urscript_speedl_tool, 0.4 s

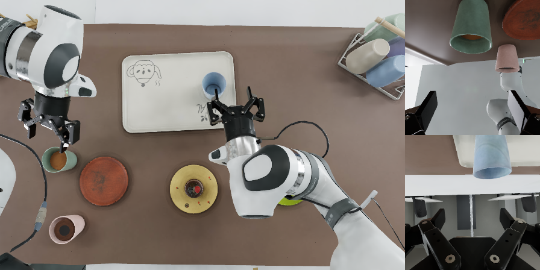R 86 700 214, -9 37 92, -100 -3 -8, 87. L -405 688 60, -38 57 -73, 90 6 -42, 88. Camera 862, 1 99 12, 100 -1 0

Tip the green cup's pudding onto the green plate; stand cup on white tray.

speedl(in_tool([-0.119, -0.075, -0.047, -0.01, 0.15, -0.01]), a=5) # right
rq_move(1) # right
speedl(in_tool([0.105, -0.009, 0.092, 0.20, -0.50, 0.23]), a=5) # left
rq_move(0) # left
